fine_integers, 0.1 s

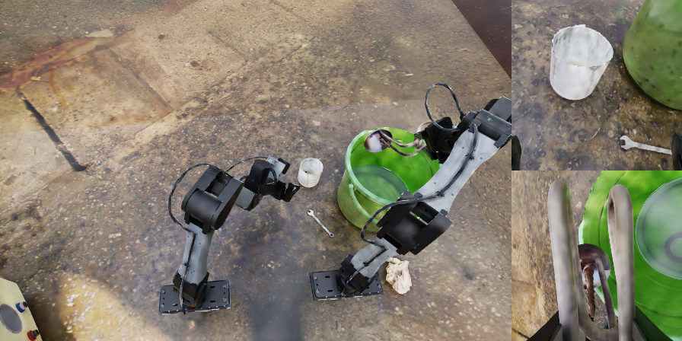R 304 -442 480, 62 11 -77, -68 -40 -61, 34. L 367 -96 185, 42 -72 -55, -72 -64 28, 98. Camera -161 39 1161, 51 -2 -86, -8 -100 -2
30376,-44216,47977,-22015,13783,-6911,3411,36689,-9564,18523,21978,-7932,9625,9757

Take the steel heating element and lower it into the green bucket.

31147,-46057,45692,-22626,14862,-7797,2430,39632,-11647,17126,21279,-8336,12231,9818
